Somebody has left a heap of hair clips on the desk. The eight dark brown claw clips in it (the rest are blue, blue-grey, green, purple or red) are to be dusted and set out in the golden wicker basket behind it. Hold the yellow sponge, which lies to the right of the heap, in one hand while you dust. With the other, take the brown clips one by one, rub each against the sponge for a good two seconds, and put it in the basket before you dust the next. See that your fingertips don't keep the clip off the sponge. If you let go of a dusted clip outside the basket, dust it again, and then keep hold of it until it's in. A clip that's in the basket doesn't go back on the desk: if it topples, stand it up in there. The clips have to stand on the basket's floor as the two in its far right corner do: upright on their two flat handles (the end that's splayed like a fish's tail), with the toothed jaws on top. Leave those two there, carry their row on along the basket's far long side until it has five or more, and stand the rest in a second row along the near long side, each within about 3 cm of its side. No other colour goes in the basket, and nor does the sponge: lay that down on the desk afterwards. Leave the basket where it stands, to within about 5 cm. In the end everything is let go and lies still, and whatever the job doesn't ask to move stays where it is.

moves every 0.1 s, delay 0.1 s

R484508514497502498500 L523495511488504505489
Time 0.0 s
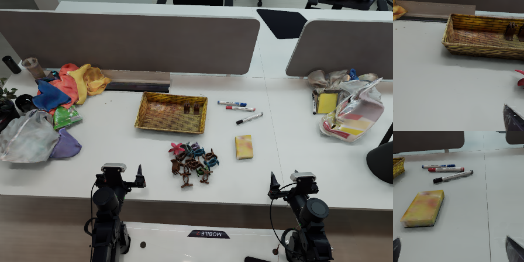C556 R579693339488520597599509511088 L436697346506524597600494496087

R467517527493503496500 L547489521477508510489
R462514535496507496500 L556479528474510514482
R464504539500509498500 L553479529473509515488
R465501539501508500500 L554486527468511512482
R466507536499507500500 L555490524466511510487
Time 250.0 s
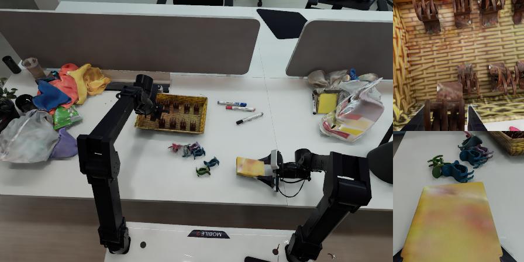C556 R556711349406528520521501598060 L453697407507589544598502481025

L490501510504493498500
L496498506503497499500
L499498503
L499498503
L499498503
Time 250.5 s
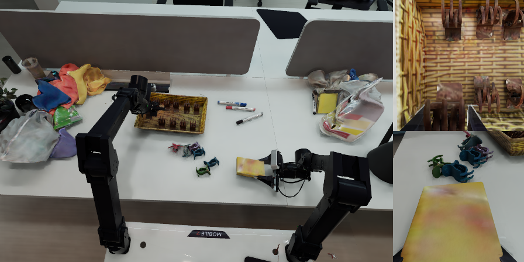C556 R556711349406528520521501598060 L449699410506588547599500489025

L499497503
L499497503
L499497503
L499497502
L499497502
L499498502
L499498502
L499498502
L500513502
L499529502
L499538502
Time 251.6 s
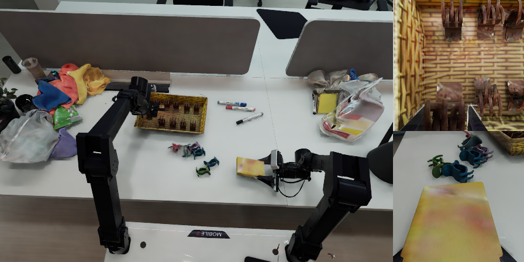C556 R556711349406528520521501598060 L449704409506588547599500489025

L499539504
L500528504
L500518504
L500508504
L500505503
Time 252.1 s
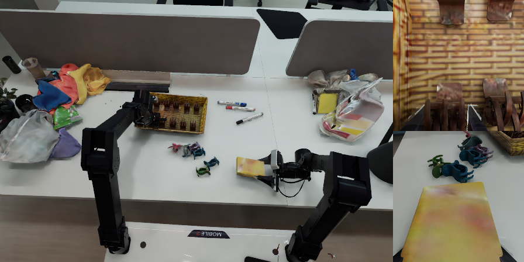C556 R556711349406528520521501598060 L449717410506588548599499489025

L500502502
hold
L499501500500500500514
L499501500500500500510
L500501500500500500506
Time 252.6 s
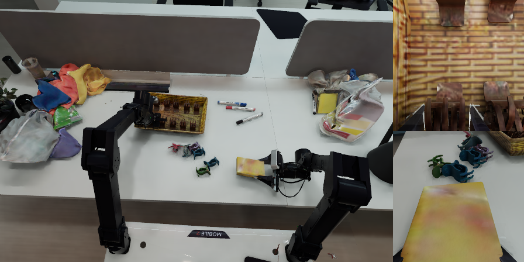C556 R556711349406528520521501598060 L449717410506587548599499490035

hold
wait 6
R500509500499500497490 L500484496
R500519500498500493490 L500469492
R500520500499500494490 L509455493
R499514500500500497490 L518449497
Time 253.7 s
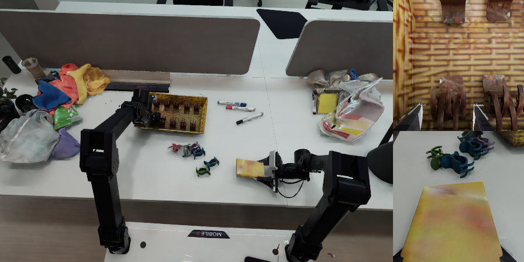C556 R556716349408534519521501598060 L449709409506587548599500490035

R499508500 L533452497499500501511
R499505500 L540455497498499501511
R500503500 L542457495497499501537
L538462491496498500532
R499500500500500500528 L525472491496498501531
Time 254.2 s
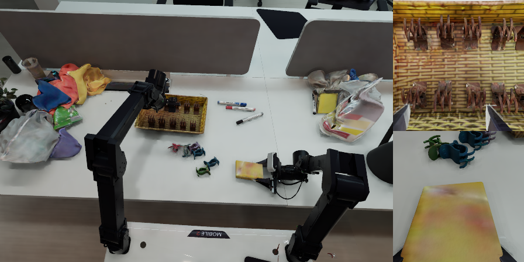C556 R556718349408534520521501598060 L467688409506587549599500488065

R499500500499500500528 L515481492497498501515
R499500500500500500523 L504494494498498501507
R499500499500500500506 L499499497
R512493497 L498499499
R525486495499500500500 L498498499
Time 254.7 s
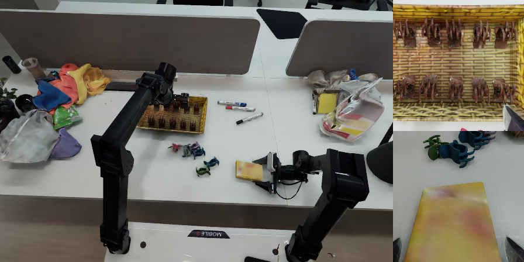C556 R557717349408534519521501598087 L473682407506588547599500489087

R531476493 L499498499
R528471490 L499498499
R521463490 L498498499
R517459491 L498498499
R511466493 L499498499
